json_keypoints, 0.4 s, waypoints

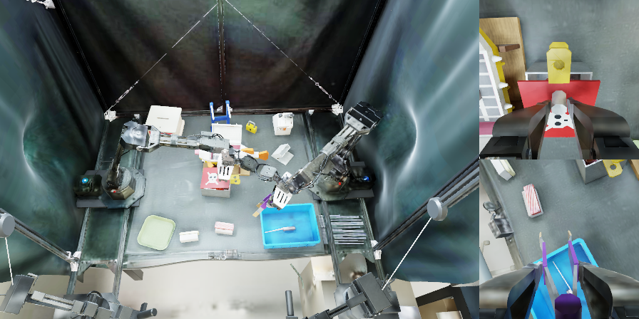R -173 -167 205, 4 46 -89, 88 -44 -19, 34. L -7 9 119, 0 2 -100, -99 14 1, 18. Camera -690 -14 1340, 53 -3 -85, -4 -100 1
{"right": {"points": [-177.8, -222.0, 311.0, -196.2, -154.8, 209.7, -149.2, -178.6, 199.6]}, "left": {"points": [-6.2, 6.7, 239.2, -25.5, 11.8, 119.3, 12.1, 6.7, 119.1]}}

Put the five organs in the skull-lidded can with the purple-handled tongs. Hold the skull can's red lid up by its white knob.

{"right": {"points": [-222.5, -262.2, 301.5, -244.8, -200.0, 198.2, -194.4, -207.5, 195.3]}, "left": {"points": [-12.7, -21.9, 214.6, -25.4, 7.0, 97.6, 7.9, 2.2, 97.7]}}
